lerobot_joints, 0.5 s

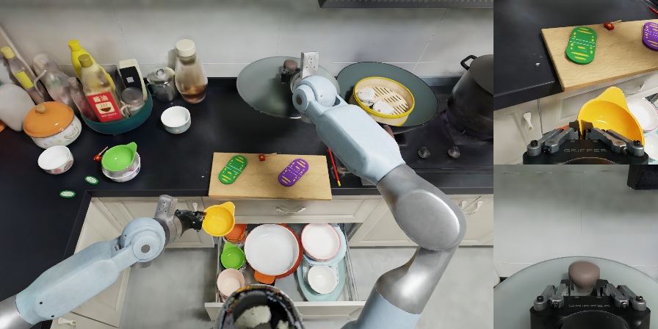R joints -100 -70 79 65 150 -25 30, 804 -122 288, 90 7 -43, 7 -100 -2, 36. L joints 83 17 -75 -135 -150 37 -44, 419 151 31, 57 -33 -75, -38 -92 12, 5. Camera 2 18 891, 58 0 -82, 0 -100 0
{"right_j1.pos": -100.4, "right_j2.pos": -70.5, "right_j3.pos": 78.9, "right_j4.pos": 65.2, "right_j5.pos": 150.3, "right_j6.pos": -24.5, "right_j7.pos": 30.0, "right_grip.pos": 35, "left_j1.pos": 82.9, "left_j2.pos": 16.9, "left_j3.pos": -75.0, "left_j4.pos": -134.9, "left_j5.pos": -149.8, "left_j6.pos": 37.1, "left_j7.pos": -43.8, "left_grip.pos": 5}

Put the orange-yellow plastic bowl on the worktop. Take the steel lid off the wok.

{"right_j1.pos": -106.0, "right_j2.pos": -70.7, "right_j3.pos": 79.3, "right_j4.pos": 66.4, "right_j5.pos": 144.9, "right_j6.pos": -18.0, "right_j7.pos": 26.0, "right_grip.pos": 0, "left_j1.pos": 65.2, "left_j2.pos": 29.0, "left_j3.pos": -60.3, "left_j4.pos": -126.7, "left_j5.pos": -155.5, "left_j6.pos": 39.8, "left_j7.pos": -31.8, "left_grip.pos": 0}
